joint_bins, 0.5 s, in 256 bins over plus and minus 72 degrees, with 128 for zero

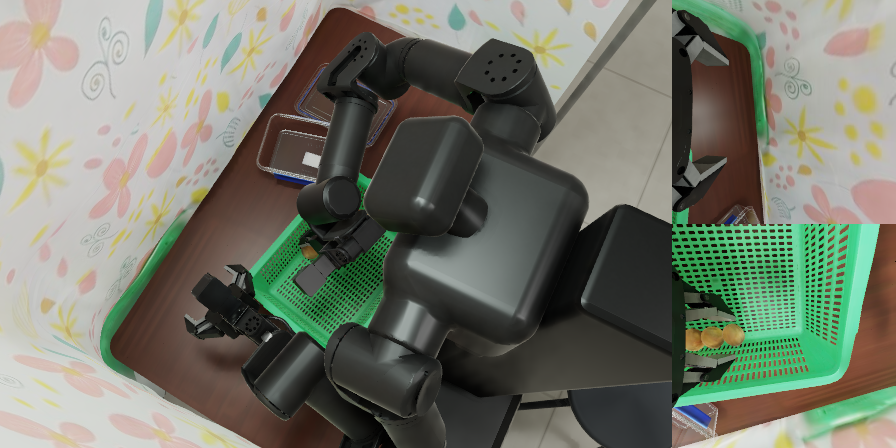R joints -59 -16 101 -115 -111 60 -86, 227 32 69, 42 9 -90, 88 -29 38, 45. L joints 22 13 10 -159 24 79 5, 352 222 201, 79 -13 -61, -16 -99 0, 107. Camera 43 299 1382, 12 -25 -96, -89 -46 0

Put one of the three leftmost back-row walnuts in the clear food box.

124 129 133 129 132 123 134 107 128 128 128 128 128 128 128 255
